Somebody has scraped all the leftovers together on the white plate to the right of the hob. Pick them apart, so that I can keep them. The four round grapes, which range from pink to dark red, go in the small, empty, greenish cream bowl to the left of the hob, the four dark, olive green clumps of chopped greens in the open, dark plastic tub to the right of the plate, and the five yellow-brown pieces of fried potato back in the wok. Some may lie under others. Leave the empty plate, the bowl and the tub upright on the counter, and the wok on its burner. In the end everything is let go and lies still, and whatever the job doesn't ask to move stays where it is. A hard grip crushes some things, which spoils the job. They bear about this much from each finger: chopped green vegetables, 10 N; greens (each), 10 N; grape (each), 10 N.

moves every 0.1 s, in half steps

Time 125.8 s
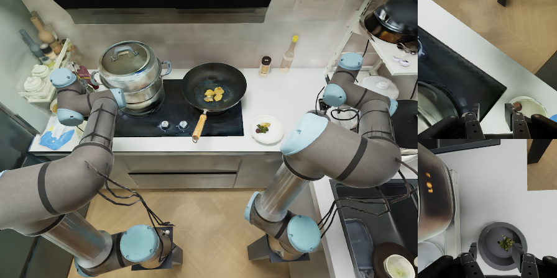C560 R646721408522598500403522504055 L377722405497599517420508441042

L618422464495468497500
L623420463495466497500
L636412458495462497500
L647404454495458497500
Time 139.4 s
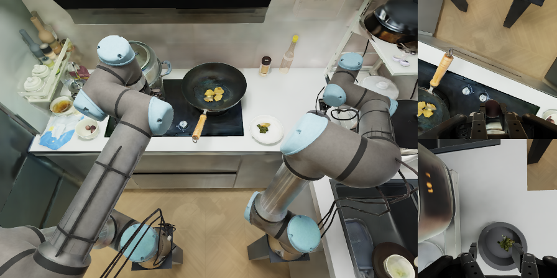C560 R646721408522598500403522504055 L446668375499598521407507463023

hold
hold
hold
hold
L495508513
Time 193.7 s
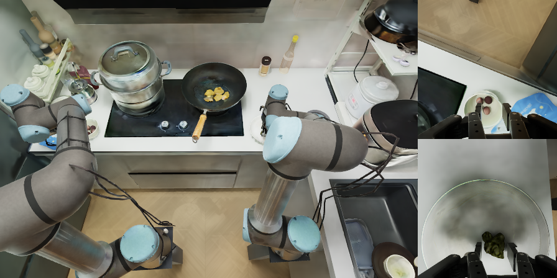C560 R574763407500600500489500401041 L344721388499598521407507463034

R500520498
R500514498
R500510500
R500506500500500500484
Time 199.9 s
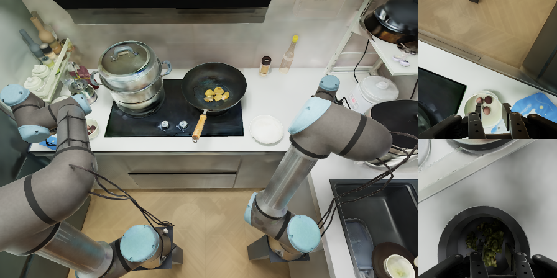C560 R644754415522598501454511412036 L344721388499598521407507463034

R479334486
R478320472
R485358476
R485356469
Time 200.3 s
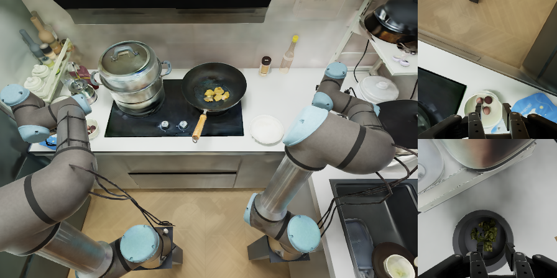C560 R641735413522598501454511412036 L344721388499598521407507463034

R489396477
R494426482
R497454489
R500474494
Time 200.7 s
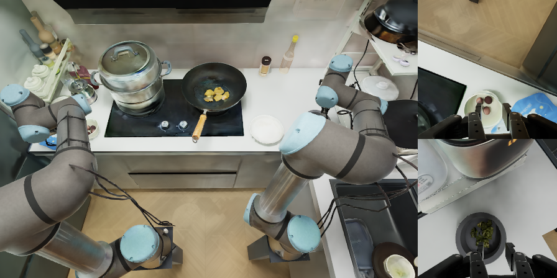C560 R640726411522598501454511412036 L344721388499598521407507463034

R500486498
R502490500
R502494500
R502496500
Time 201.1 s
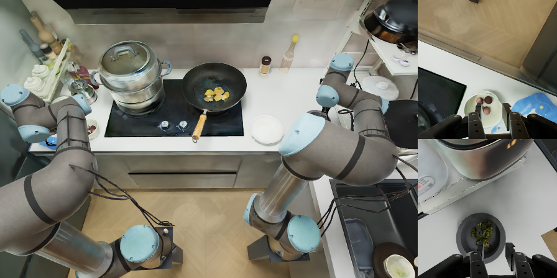C560 R640724410522598501454511412036 L344721388499598521407507463034

hold
hold
hold
hold
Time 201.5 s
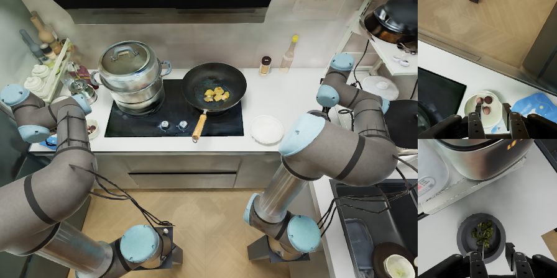C560 R640724410522597501454512412036 L344721388499598521407507463034

hold
hold
hold
hold
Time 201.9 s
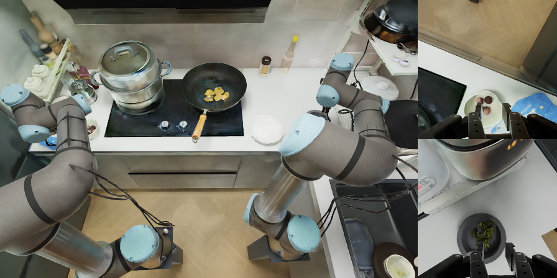C560 R640724411522597501454512412036 L344721388499598521407507463034

hold
hold
hold
hold
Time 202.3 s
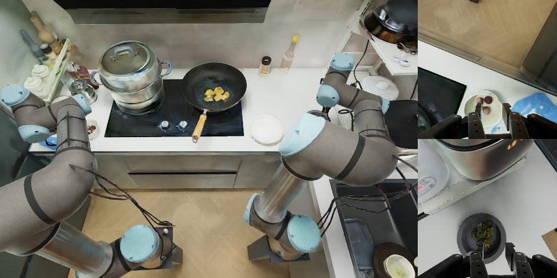C560 R640724411522597501454512412036 L344721388499598521407507463034

done
